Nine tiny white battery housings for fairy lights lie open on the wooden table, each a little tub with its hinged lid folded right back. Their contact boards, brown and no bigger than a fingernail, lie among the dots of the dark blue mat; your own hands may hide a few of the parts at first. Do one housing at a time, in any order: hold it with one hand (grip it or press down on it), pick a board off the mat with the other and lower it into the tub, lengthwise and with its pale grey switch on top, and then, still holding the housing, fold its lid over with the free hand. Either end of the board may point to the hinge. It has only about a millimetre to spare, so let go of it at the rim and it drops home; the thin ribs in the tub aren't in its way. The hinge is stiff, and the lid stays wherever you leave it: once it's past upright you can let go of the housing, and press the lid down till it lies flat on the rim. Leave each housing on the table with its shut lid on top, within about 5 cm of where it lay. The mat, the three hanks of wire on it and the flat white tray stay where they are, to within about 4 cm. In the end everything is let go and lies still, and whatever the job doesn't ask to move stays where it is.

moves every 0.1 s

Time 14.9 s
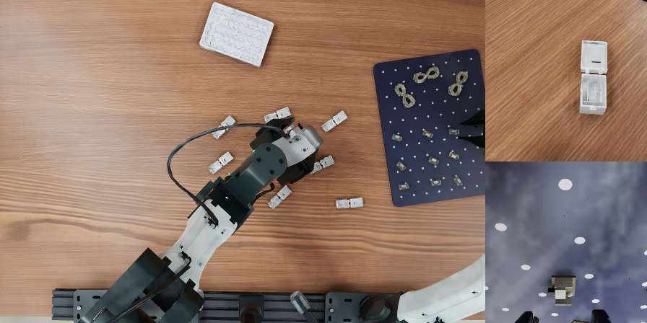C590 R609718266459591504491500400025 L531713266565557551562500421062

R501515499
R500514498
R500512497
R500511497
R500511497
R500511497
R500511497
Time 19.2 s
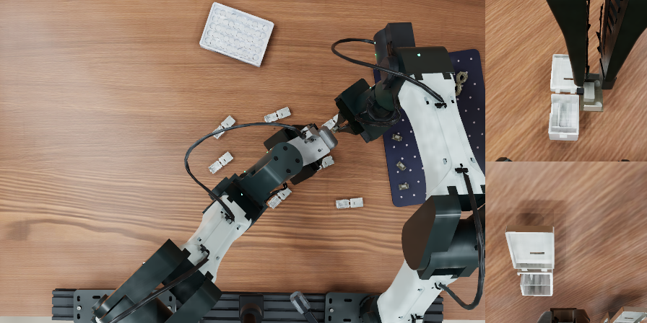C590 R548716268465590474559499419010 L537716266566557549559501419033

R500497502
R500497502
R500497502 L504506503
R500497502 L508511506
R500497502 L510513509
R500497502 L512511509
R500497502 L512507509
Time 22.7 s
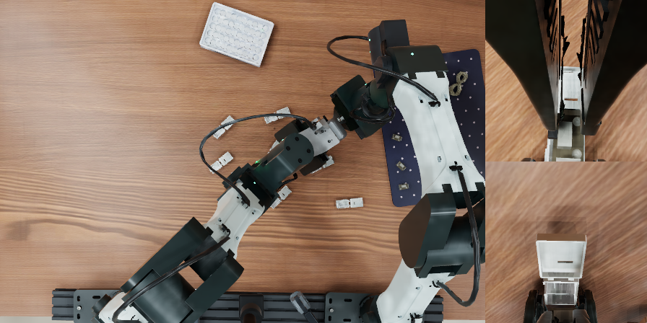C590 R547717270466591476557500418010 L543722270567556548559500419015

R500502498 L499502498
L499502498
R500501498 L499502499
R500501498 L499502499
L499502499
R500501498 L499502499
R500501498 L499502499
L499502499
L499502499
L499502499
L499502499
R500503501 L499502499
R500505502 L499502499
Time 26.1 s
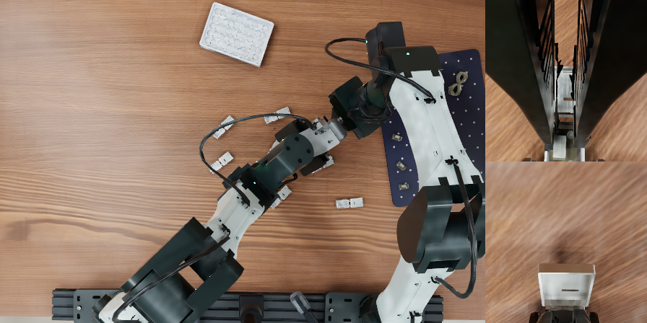C590 R546720270466591475557499418011 L543722269568556548558499419014

R500499500500500500508
R500500500500500500505
hold
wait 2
R506496503500501499500
R513493506
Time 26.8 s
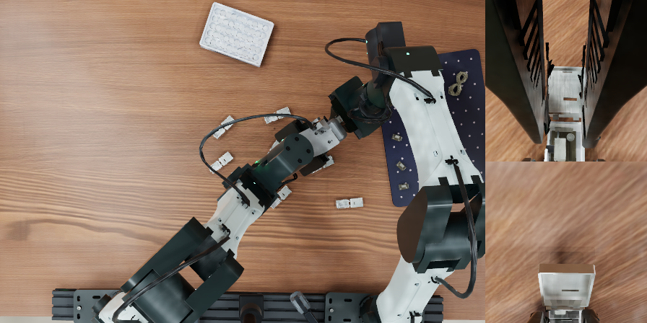C590 R546720270466590475557499418017 L543722269568556548558499419014

R521493514501502498493
R528494519501502499493
R534495520502502499494
R535496517502501500500
R525502512
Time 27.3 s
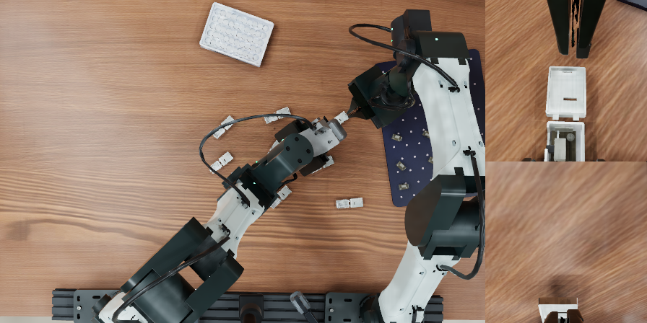C590 R555719275463590475555499416005 L543722269568556548558499419014

R516508509
R507510504
R502508503501498498500
R498506502
R494507501
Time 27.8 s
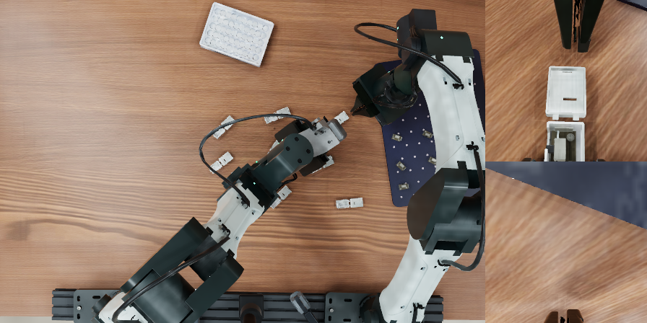C590 R557722276463590475556500417005 L543722269568556548558499418014

R494505500
R497503500
R501502499
R503502499
R503502499
R503502499
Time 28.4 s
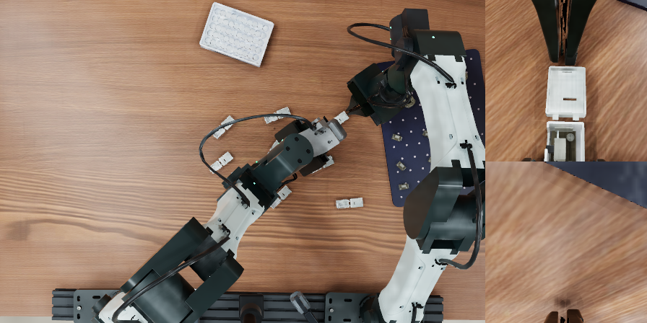C590 R555722277464590475557501418005 L543722269568556548558499418014

R503502499
R502501499
R501501499
hold
hold
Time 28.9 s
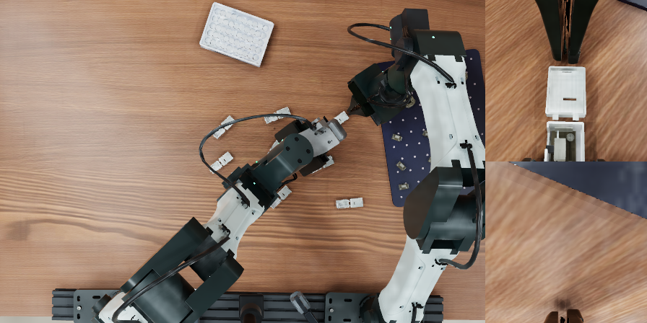C590 R555723277465590475556499417005 L543722269568556548558499418014

hold
R495497498502500501500
R491494498503501502500
R488492494502501502500
R486492492
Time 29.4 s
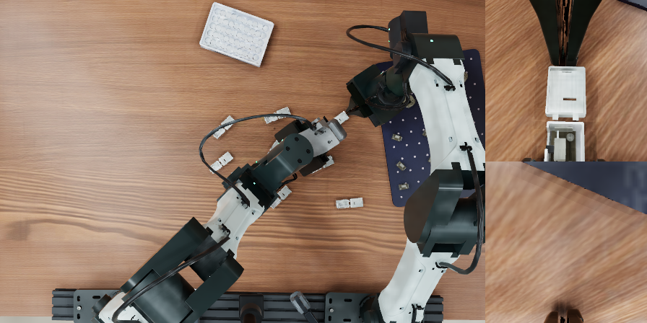C590 R555723276465591477555500417005 L543722269568556548558499418014

R488485493
R491478494
R490474496
R490469495501499503500
R488464496502499503500
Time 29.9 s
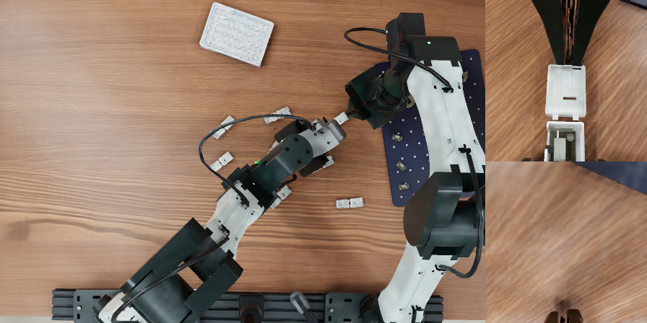C590 R554722275467591476555498416005 L543722269568556547558499418014

R486461498503499504500
R484465497503499504500 L501500502
R484471498504499504500 L501500502
R486475501506500504500 L501500502
R488477501506501503500 L501500502
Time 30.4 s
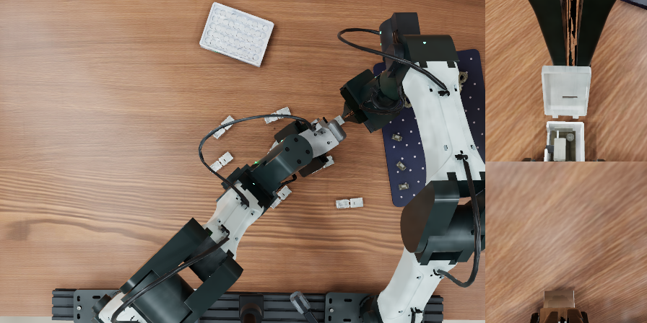C590 R551717272467590473556497417005 L543722269568556547558499418014

R486480497506501503500 L501500502
R484484494505500502500 L501500502
R483489491502500502500 L501500502
R483493489501501502500 L501500502
R488492493 L501500502
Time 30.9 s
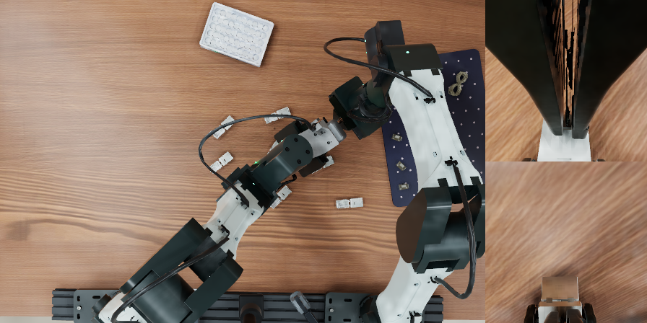C590 R546719269468591474557496418005 L543722269568556547558499418014

R492487497502501503500 L501500502
R493486498502500503500 L501500502
R493486499502500503500
R493486499502500503500 L501500502
R493486499502500503500 L501500502
R494487499502500503500
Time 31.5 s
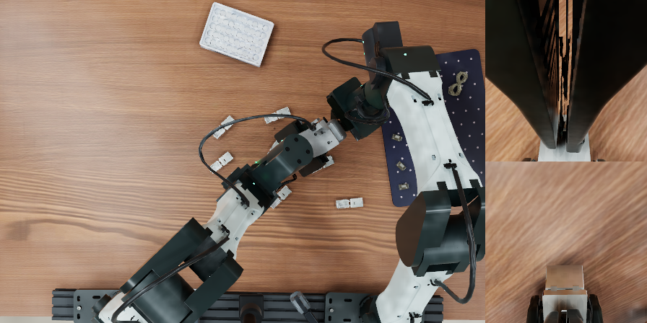C590 R545718269467591475556498418005 L543722269568556547558499418014

R497490500
R500494500
R501498500
hold
hold
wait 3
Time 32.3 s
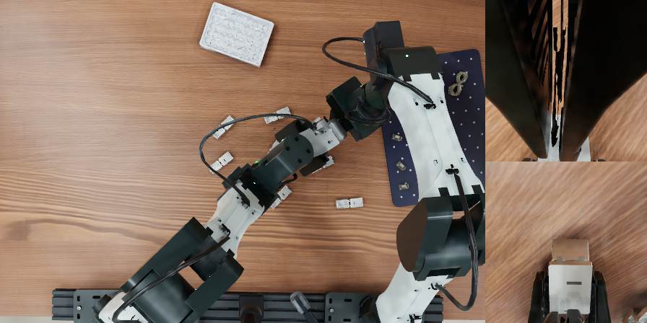C590 R544716269465591476556499417005 L543722269568556547558499418015

R500501500 L499494501501499500514
R499502499 L498488503501499499509
R499508497499500500500 L499484503501499499505
R498514497498500500500 L499481504
R498517497 L500479503502500498514
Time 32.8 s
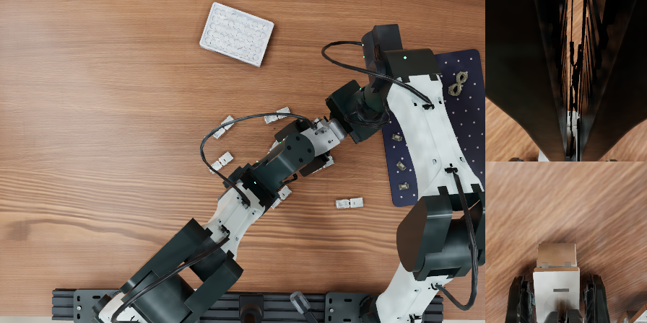C590 R544717268465590474556498417005 L543722269567558547558499419027

R497520497 L500477503503500497514
R497524496 L499475502503500497508
R497526495 L498474501503500497500
R497523495 L496470498504500496500
R498523495497499498500 L494466496505500496500
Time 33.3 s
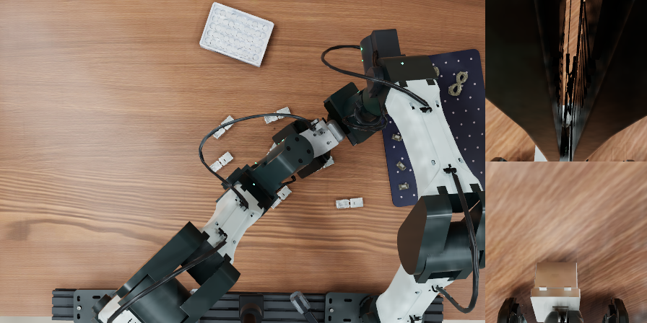C590 R543720268463590477555501417005 L541722268565560546558499419037

R499523494497499498500 L493471494504500496500
R499523494496499498500 L495475495504501496500
R501513501495499497500 L498475499504501496500
R503504508494500497500 L501475501504501496500
R504495511498499498500 L502475502504501495500
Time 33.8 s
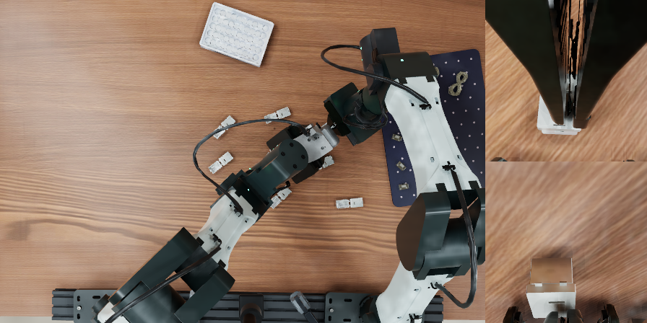C590 R543719267463589473555497417005 L539722265564561546559499419037

R504487514504499499500 L502474502504501495500
R504491510505498499500 L502475502504501495500
R503494510505498499500 L502475502504501495500
R503494511505498499500 L504475504504501495500
R503495510505498499500 L506476505505501495500
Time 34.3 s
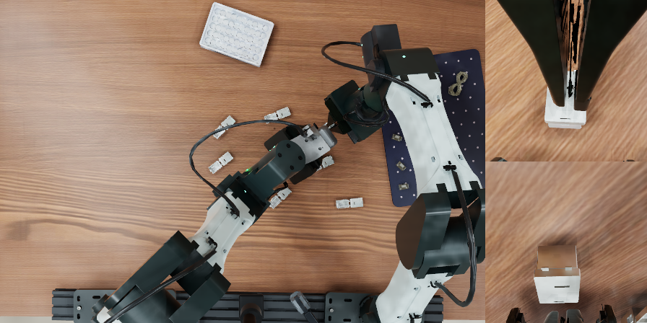C590 R543717268463589473555497417005 L538720265564560547559499419037

R503495510505498499500 L506481504504501496500
R503495511505498499500 L505489502502501498500
R502496510504498499500 L503496500
R502498506503499499500 L503497500
R501500502 L503498500
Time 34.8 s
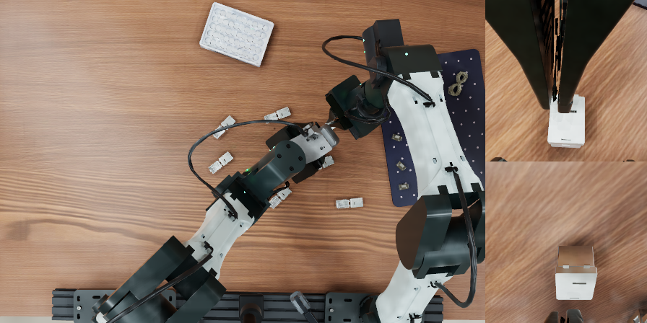C590 R544716270465590476556500417005 L538717266566558548559500419037

L503497500
L502497500
L502497501
L502498501
L502499501
hold
L501499501
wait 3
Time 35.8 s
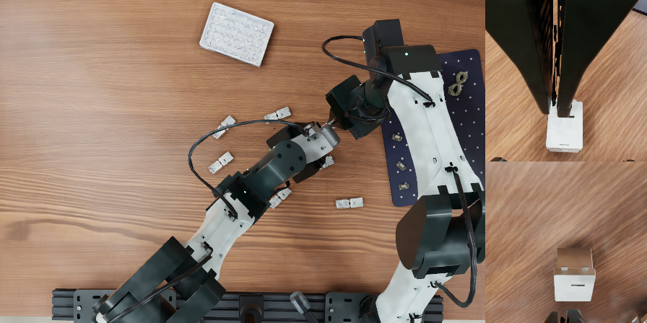C590 R544716270465591476556500417005 L539716266566557548559500419037

hold
hold
hold
R504494496499502500520 L502495493500503500495
R508487494498504500520 L504489486500505500495
R530489486499518500510 L505489462501515499500
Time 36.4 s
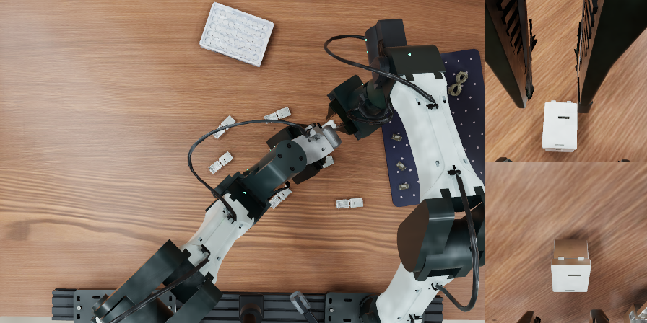C590 R545714270465591478555501416024 L539714265568557547557500418034

R552495479500532500500 L504495439502523498500
R570501469497544500500 L501509419500530501500
R574503463495549502500 L498518412498533503500
R571505460494551503500 L496515430498527502500
R568506460494551504500 L495510450499520501500
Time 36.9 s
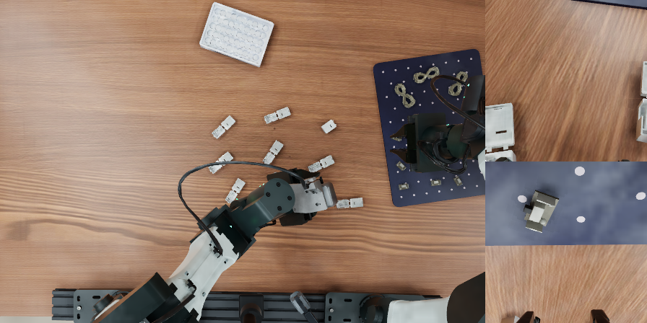C590 R576712258461592505499505400024 L539714239580556522526500404034

R567506461494550505500 L495507471499512501500
R567507462495550506500 L495506482499507501500
R564507464496548506500 L496507487499504501500
R560507465496547506500 L495508489498502501500
R538514474497533506500 L494509489
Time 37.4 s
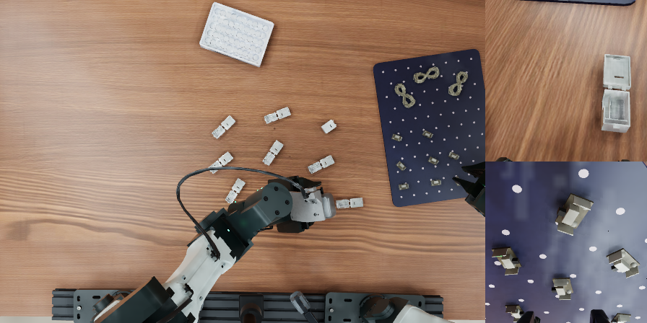C590 R608713243472592528437505422024 L539713236581556517520501402034

R519520482497520507500 L494509490
R500519489497509507500 L496506492
R492515493497504507500 L499503496
R490515493496502507500 L499502498
R490514494496502507500
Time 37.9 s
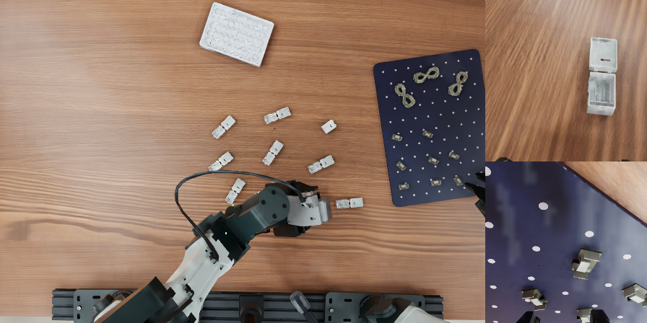C590 R612714242476592532429506429024 L537715233581557515518500402033

R490514493496502507500
R490514493496502507500
R492512494497501506500
R495508497498501504500
R497503498
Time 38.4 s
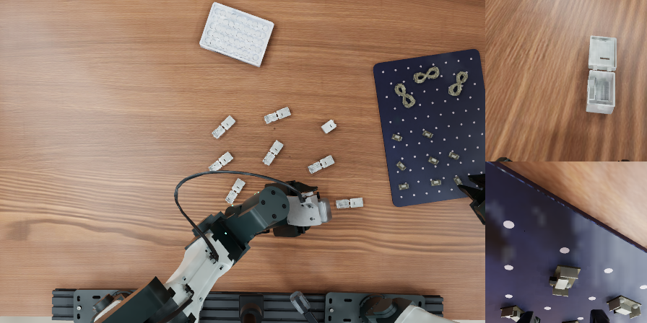C590 R610717240471591530428500430024 L537715233581557515518500402033

R498501499
hold
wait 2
R501502499500507500500
R502504498500513500500
R502506497500519500500
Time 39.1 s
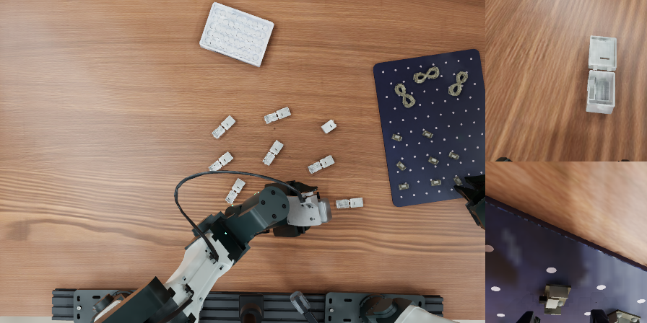C590 R609720239472591531423498436024 L537715233581557515518500402033

R503505498500522499500
R503501500501516499500
R503500500500510499500
R503499500500505499500
R503499500500503498500
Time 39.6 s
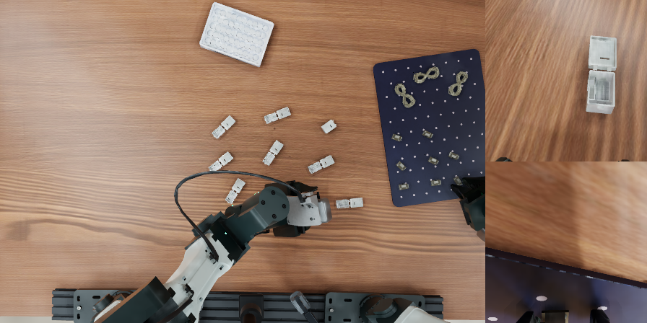C590 R609722240476590536414497449024 L537715233581557515518500402033

R503499499
R503499499
R503499498
R503499498
R503499499
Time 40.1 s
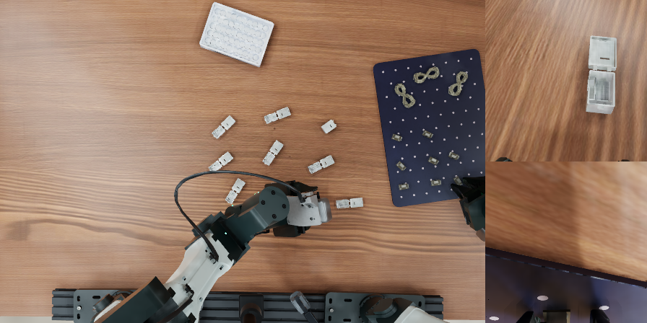C590 R609722240476590536414498449024 L537715233581557515518499402033

R502499499
R503499499
R502499499
R502499499
hold
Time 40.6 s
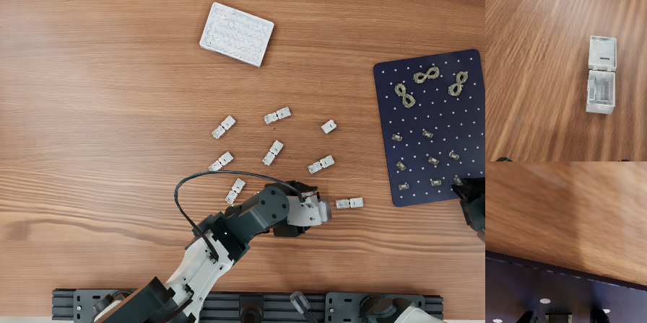C590 R610722239478591535413499450024 L537715233581557515518499402033

hold
hold
hold
R500499501500500500484
R500500500501500500484
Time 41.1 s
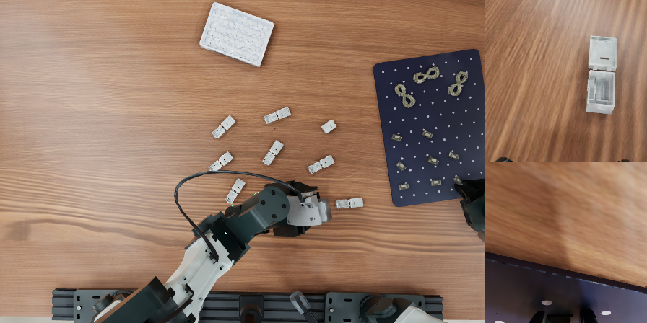C590 R610722239479591535413499450013 L537715233581557515518499402033

R500500501501500500493
hold
R498490502500499501500
R497481503
R487471504502491500500
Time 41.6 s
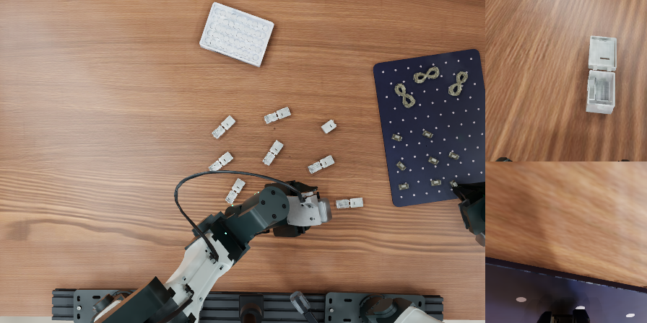C590 R607721237476591532414495450010 L537715233581557515518499402033

R482464507505485499500
R462471503507470498500
R445482498507458499500
R433490492506450499500
R427497485504447500500
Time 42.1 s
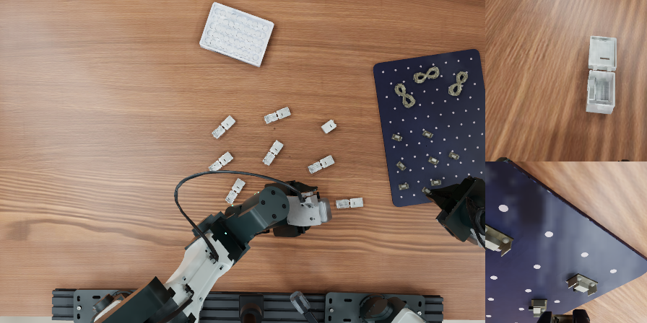C590 R588713234464591520442495419010 L537715233581557515518499402033

R427497484504447500500
R428496484504447500500
R434498484504452500500 L506505494499503502500
R441500485503457501500 L512511487498506503500
R458507489502473501500 L519510489500506501500
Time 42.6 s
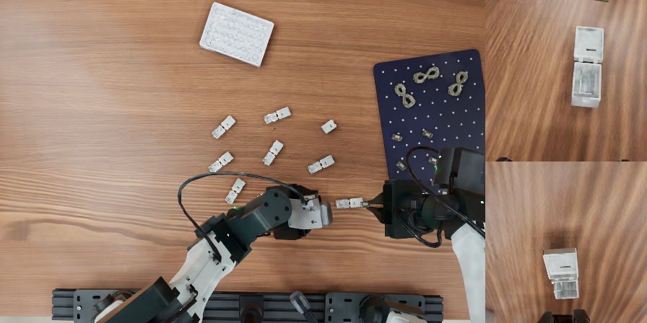C590 R560712229458591497503498400010 L538718230580559512516498401033

R473512494502486501500 L526504497502505498500
R487511497501495501500 L521497503503503497500
R492505498 L515494505503502497500
R495502499 L509494505
R495501500 L508495505
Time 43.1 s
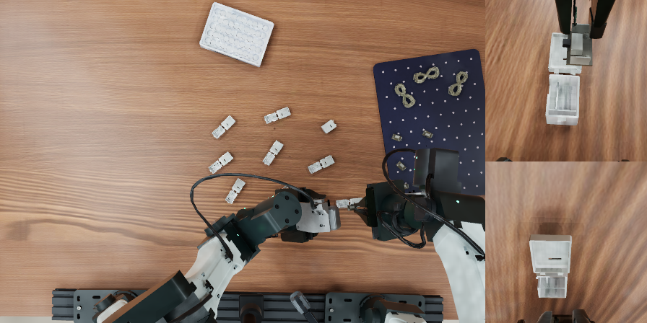C590 R556714228459591495511500401010 L542720229581558509513498401033

R495501500 L508495505
R496501500 L508495505
R496501499 L506495503
R498501499 L504497502
R498501499 L502499500
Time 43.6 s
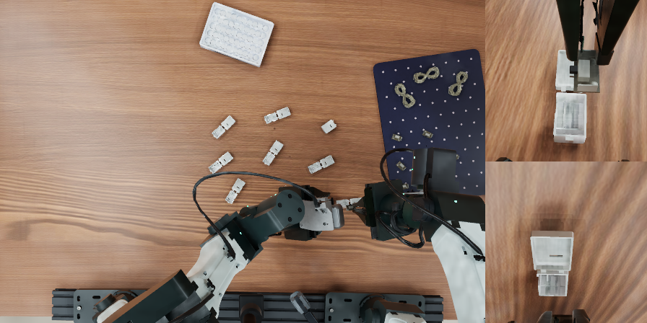C590 R555714228459591495511500401010 L544718230582557510513499401033

hold
hold
hold
hold
hold
